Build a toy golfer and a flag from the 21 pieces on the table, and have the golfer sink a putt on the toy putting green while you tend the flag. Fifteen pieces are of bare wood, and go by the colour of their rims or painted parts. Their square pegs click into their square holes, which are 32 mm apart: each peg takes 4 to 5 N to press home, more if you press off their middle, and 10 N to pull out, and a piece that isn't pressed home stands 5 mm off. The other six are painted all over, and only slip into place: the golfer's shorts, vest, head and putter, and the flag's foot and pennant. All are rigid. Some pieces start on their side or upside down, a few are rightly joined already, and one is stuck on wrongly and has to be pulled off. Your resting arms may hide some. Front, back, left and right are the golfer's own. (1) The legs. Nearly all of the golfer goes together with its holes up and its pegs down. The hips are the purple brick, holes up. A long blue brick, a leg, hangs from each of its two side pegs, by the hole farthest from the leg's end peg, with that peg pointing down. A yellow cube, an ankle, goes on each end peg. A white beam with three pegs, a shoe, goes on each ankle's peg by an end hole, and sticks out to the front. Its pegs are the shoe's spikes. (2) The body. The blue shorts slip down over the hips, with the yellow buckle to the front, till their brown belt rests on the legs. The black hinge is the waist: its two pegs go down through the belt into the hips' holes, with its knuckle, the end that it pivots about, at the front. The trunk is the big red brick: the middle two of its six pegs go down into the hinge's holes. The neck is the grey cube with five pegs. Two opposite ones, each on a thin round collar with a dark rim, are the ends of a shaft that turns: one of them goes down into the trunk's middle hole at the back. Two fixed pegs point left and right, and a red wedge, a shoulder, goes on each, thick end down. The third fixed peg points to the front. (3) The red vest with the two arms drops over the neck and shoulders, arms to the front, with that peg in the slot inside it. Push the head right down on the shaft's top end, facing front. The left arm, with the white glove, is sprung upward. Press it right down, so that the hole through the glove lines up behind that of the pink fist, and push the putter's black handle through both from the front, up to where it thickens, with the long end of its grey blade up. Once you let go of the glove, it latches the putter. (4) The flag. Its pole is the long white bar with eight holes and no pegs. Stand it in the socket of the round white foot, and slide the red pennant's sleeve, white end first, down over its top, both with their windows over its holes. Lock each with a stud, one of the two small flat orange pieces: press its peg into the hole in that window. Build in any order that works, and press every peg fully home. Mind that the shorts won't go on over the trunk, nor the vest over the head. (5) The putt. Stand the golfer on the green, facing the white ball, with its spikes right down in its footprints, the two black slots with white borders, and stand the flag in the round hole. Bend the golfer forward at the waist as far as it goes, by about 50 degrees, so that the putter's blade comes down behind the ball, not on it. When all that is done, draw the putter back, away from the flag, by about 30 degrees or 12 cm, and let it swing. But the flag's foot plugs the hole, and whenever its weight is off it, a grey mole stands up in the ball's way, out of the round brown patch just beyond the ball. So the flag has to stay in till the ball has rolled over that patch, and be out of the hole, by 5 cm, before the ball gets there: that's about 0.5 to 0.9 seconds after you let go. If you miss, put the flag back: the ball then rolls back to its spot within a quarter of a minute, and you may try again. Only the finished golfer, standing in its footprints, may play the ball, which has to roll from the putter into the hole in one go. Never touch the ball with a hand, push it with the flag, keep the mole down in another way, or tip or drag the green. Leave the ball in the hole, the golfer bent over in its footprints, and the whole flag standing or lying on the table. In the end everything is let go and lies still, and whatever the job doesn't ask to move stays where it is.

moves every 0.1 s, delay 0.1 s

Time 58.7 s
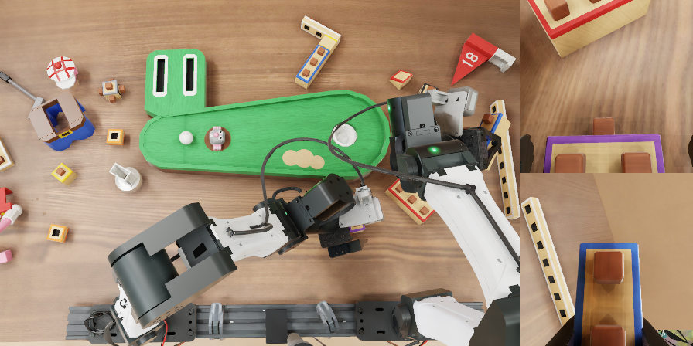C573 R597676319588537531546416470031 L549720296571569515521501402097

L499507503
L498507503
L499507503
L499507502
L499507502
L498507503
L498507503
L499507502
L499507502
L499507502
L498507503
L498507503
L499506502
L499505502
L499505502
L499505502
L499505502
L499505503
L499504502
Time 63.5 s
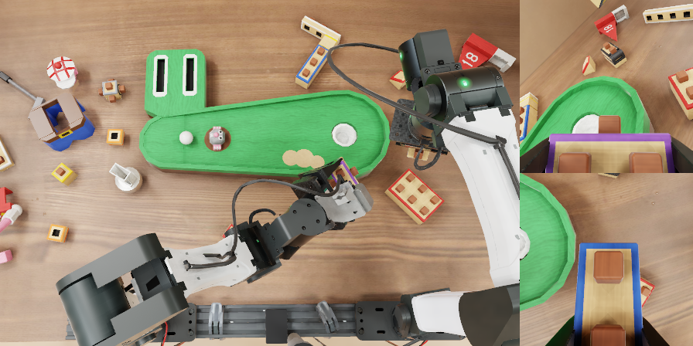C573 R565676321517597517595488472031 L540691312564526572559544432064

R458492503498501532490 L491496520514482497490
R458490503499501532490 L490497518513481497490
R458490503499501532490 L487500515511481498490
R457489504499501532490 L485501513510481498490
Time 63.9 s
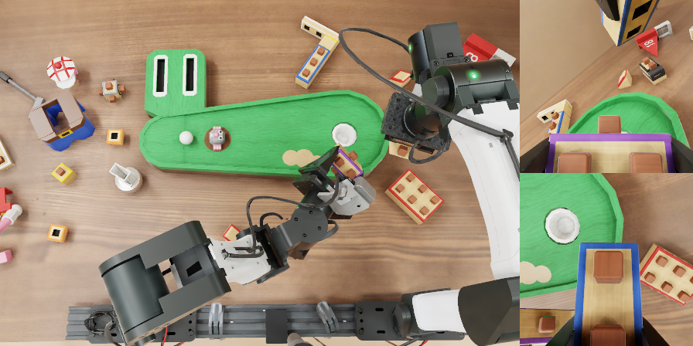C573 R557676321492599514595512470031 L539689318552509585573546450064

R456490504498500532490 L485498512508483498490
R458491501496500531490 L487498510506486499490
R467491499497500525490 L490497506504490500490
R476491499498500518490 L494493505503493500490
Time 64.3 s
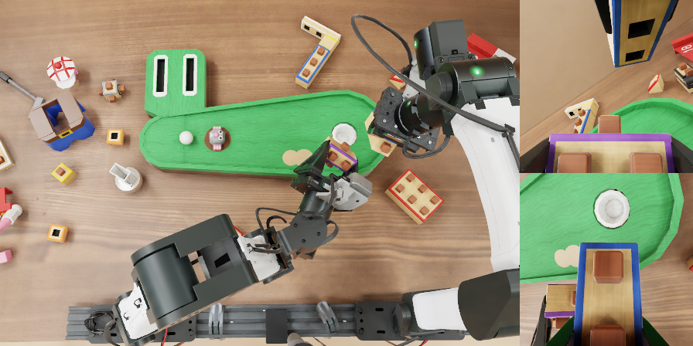C573 R548676322471595512589531468031 L536688321540501592582545464064

R483491499499500512490 L497490505502496501490
R487493499500499509490 L499488505502497500490
R489493500500499507490 L499490504
R490493500500499507490 L500489503
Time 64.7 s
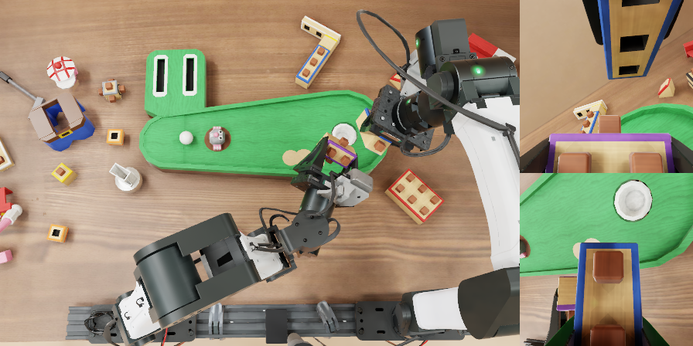C573 R546675322464592512587538468031 L535686322536498593584544468064

R491493500500499506490 L501488503
R491493500500499506490 L501485503502499500490
R491492500500499506490 L501482503503499499490
R491492500501499506490 L500482503
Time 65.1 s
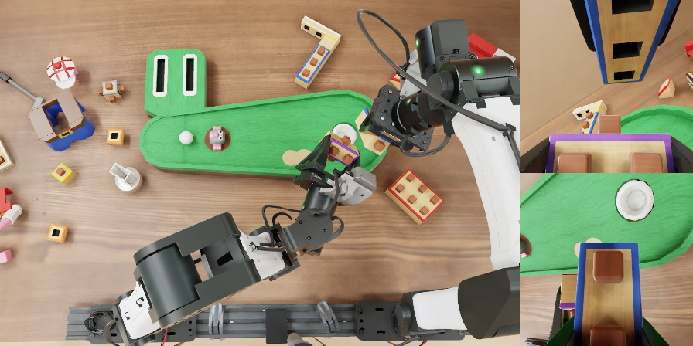C573 R545675322463592512587538468031 L537686323536499593583545468064

R491492500501499506490 L499484502
R491492500501499506490 L498486501
R491492500500499506490 L497487501
R491492500500499506490 L497487501
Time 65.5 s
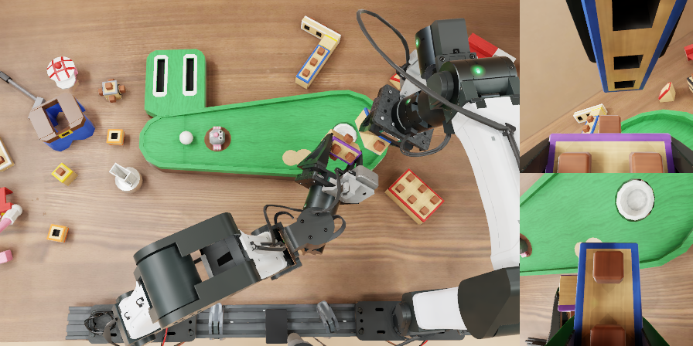C573 R545675322463592512587538468031 L537685323536498593583545468064

R491492500501499506490 L497488501
R491492501501499506490 L498489501
R492492500501499505490 L498490501
R492492500501499505490 L498489501
R492492500501499505490 L498490501
R492492500501499505490 L498490501
R492492500501499506490 L498490501
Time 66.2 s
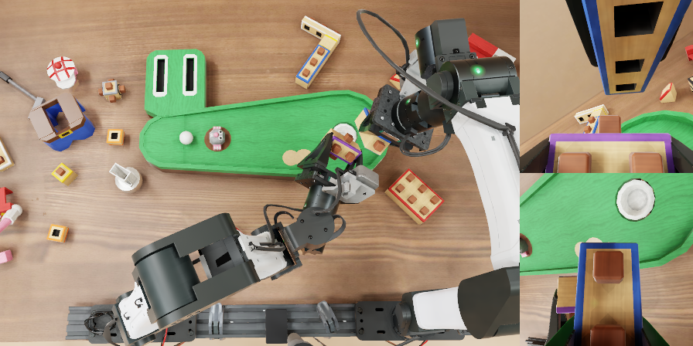C573 R545675322463592511586539468031 L537684323536498593583545469064

R492492500501500505490 L498490501
R494493501501500504490 L498490501
R495494501 L498491501
R496494501 L498494501
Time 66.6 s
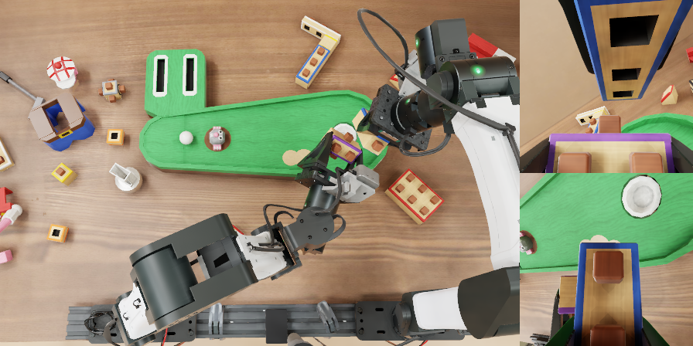C573 R544675322461591511585541468031 L537682323536497593584545469064

R496494501 L499498501
R496494501
R496494501
R496494501
R497494501
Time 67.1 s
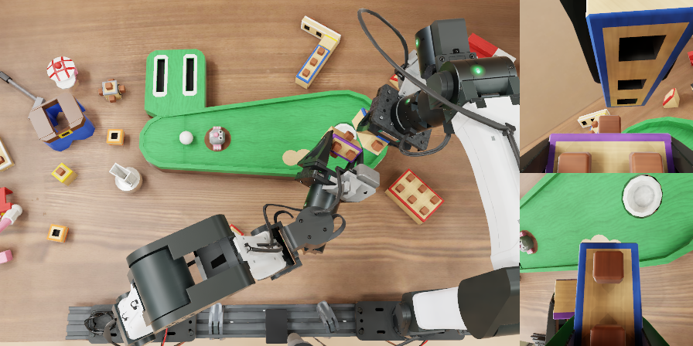C573 R544674322460591511585541468031 L537682323536497593584545470064

R497494501
R498495501
R498495501
R498495501
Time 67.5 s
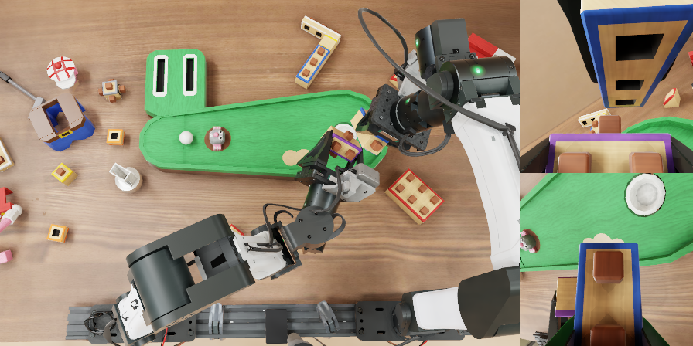C573 R544674322459591511585542467031 L536682323536497593584545470064

R499495501
R498491502503500501490
R497486503504499501490
R498489502503499501490
R499495501501500501490
R500502498
R500502497
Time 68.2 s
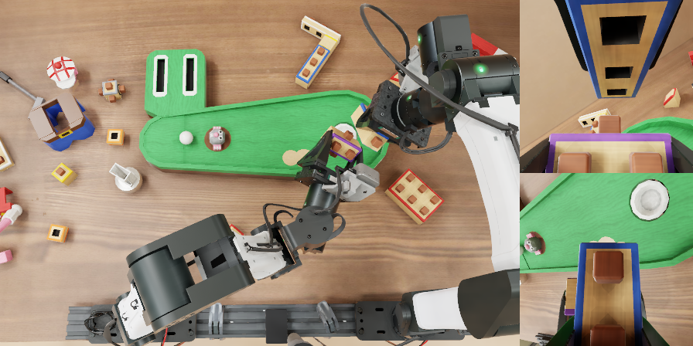C573 R543672323459590513584543468031 L536682323536497593584545470064

R499502497
R499502497
R500502497
R500502497
R499502497
R500502497
R500502497
R499502497
R499502497
R500502497
R500502497
R499502497
R499502497
R500502497
R500502497
R500502497
R499502497
R499502497
R500502497
R500502497
R500502497
R500503497
R500503497
R500501497
R500500498
hold
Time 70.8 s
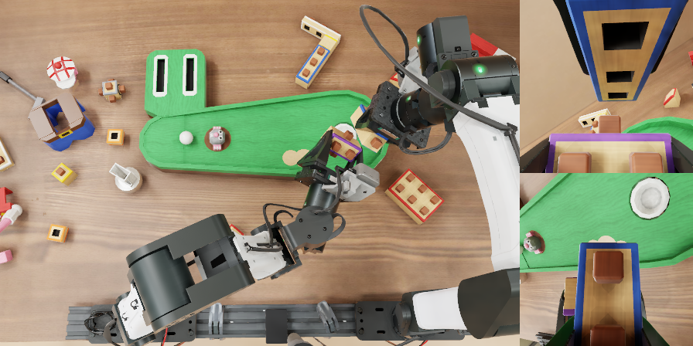C573 R543673323459590512584543468031 L536682323536497593584545470064

R500500498 L502500502499500499490
R500500498 L504500504498500499490
R500500498 L504499504
R500500498 L504498504498500497490
L506499504497500497490
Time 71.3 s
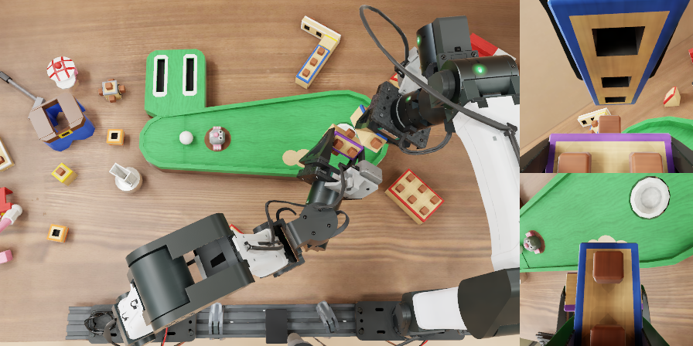C573 R543673323459590512584543468031 L538682325535498594583546469064

L505498503498500497490
L503498502499500497490
hold
hold
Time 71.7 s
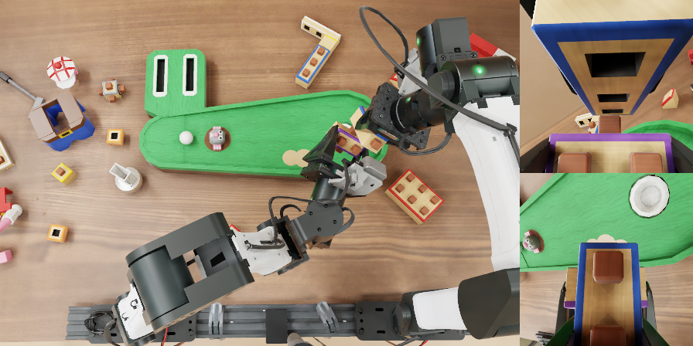C573 R543673323458590512584543468031 L539681326535499594584545469064

hold
hold
hold
L502501500500501499490
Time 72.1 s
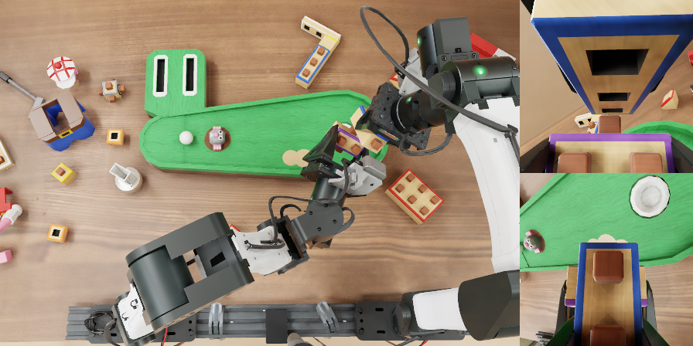C573 R543673323458590512584543468031 L539681326535499594584544469064

L503501499500502500490
L503501499
L502501499
L502501499
L502501499
L502501499
L502501499
L502501499
hold
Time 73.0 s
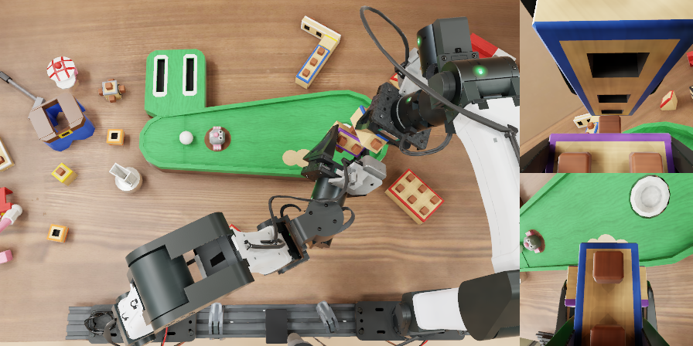C573 R543673323458590512584543468031 L539681326536499593584543468064

hold
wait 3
L500502500499500499490
hold
hold
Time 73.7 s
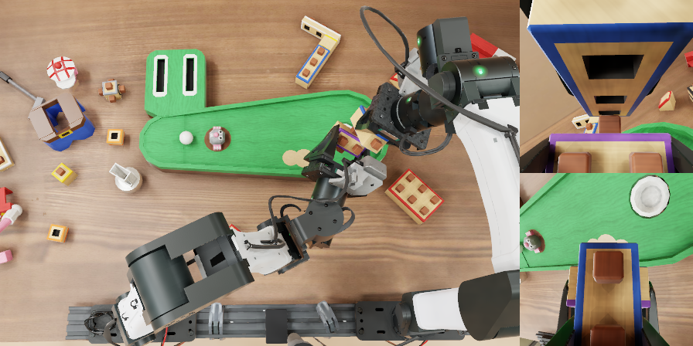C573 R543673323458590512584543468031 L539681325536499593584543468064

hold
hold
L501500501500501500490
L501499502
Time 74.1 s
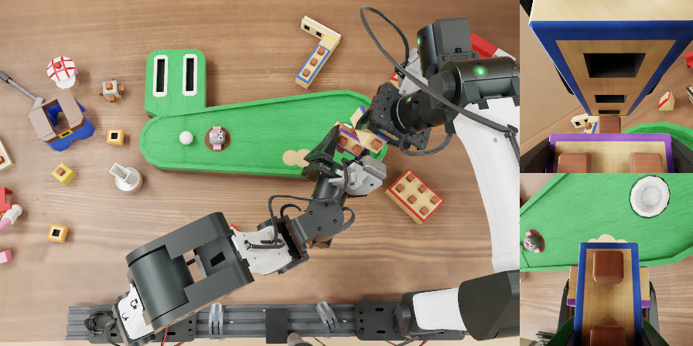C573 R543673323458590512584543468031 L540681325536499593584542467064

L503497503
L503495504
L503495502
L501496502
